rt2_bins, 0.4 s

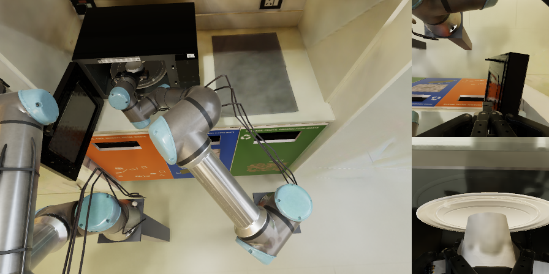R 668 279 130, 91 1 -42, -2 100 0, 76. L 248 476 289, 8 0 -100, -2 100 0, 0. Camera -131 -36 921, 47 -1 -88, -4 -100 -2

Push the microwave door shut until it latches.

0 46 87 129 128 128 128 149 127 135 146 128 128 128 255
